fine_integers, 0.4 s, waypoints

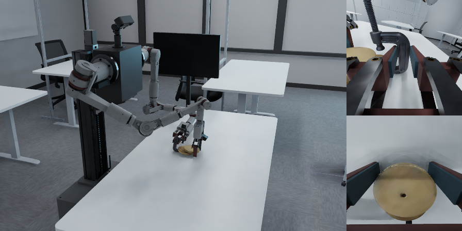R 483 -11 7, -5 0 -100, 0 -100 0, 77. L 356 -8 63, -2 -99 -12, -98 -1 19, 21. Camera 954 -1671 865, -33 88 -34, 94 35 0
48281,-1075,698,31384,67,-719,7669,35589,-755,6329,13810,-11539,9972,2125

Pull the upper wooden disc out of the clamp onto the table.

50988,-1405,653,31353,51,-590,6534,35585,-755,6328,13793,-11563,9988,0
